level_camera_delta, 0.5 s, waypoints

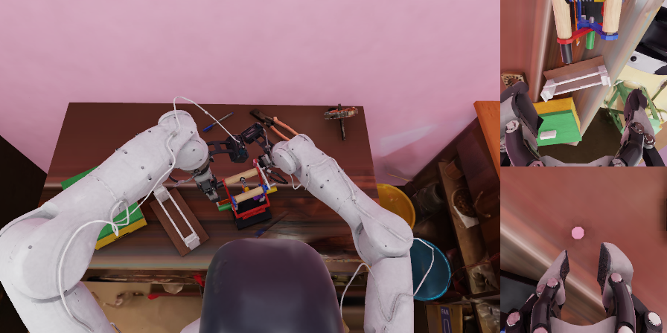R 57 1035 547, -33 86 40, 75 -2 66, 34. L -95 838 370, 17 98 5, 34 -1 -94, 102. Camera 1111, 1 90 45, 100 -1 0

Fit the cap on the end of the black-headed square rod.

R495500498497501501501 L500500500500500500501
